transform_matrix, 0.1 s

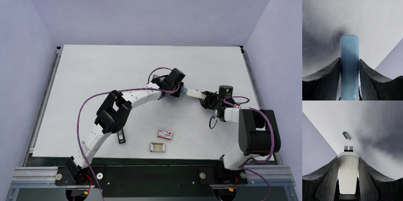R 387 -268 44, 73 11 -67, -67 30 -68, 31. L 437 -155 45, 62 -28 -74, 67 -30 68, 28. Camera -173 3 946, 51 0 -86, 0 -100 0
right matrix: -0.130 -0.668 0.733 0.387 -0.948 0.300 0.106 -0.268 -0.290 -0.681 -0.672 0.044; gripper: 0.031
left matrix: 0.409 0.674 0.615 0.437 0.913 -0.298 -0.280 -0.155 -0.005 0.676 -0.737 0.045; gripper: 0.028

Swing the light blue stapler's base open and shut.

right matrix: -0.138 -0.674 0.726 0.386 -0.945 0.308 0.106 -0.268 -0.295 -0.671 -0.680 0.049; gripper: 0.000
left matrix: 0.411 0.666 0.622 0.437 0.912 -0.307 -0.274 -0.154 0.008 0.680 -0.733 0.051; gripper: 0.000
